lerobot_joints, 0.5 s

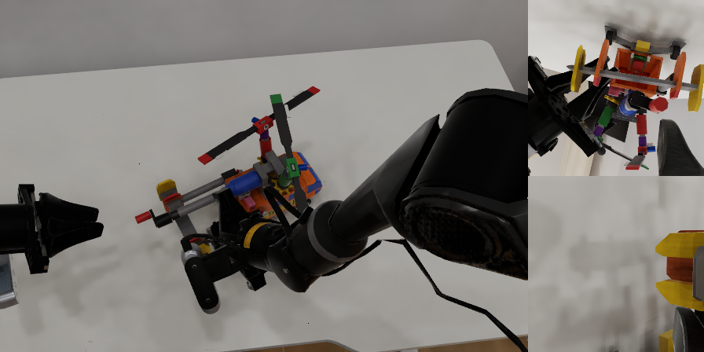R joints 52 137 -61 18 -26 -83, 308 60 75, 49 45 -75, 73 25 63, 12. L joints 20 131 -51 -76 63 -29, 317 229 136, 19 -85 -49, 91 34 -24, 23. Camera 19 24 718, 51 -6 -86, -11 -99 0
{"right_j1.pos": 52.3, "right_j2.pos": 137.1, "right_j3.pos": -61.2, "right_j4.pos": 17.9, "right_j5.pos": -25.7, "right_j6.pos": -82.6, "right_grip.pos": 12, "left_j1.pos": 20.3, "left_j2.pos": 130.6, "left_j3.pos": -51.3, "left_j4.pos": -75.5, "left_j5.pos": 62.5, "left_j6.pos": -29.3, "left_grip.pos": 23}

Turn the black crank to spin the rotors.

{"right_j1.pos": 48.6, "right_j2.pos": 133.5, "right_j3.pos": -57.3, "right_j4.pos": 3.4, "right_j5.pos": -28.5, "right_j6.pos": -66.8, "right_grip.pos": 6, "left_j1.pos": 20.3, "left_j2.pos": 130.6, "left_j3.pos": -51.3, "left_j4.pos": -75.5, "left_j5.pos": 62.5, "left_j6.pos": -29.3, "left_grip.pos": 24}
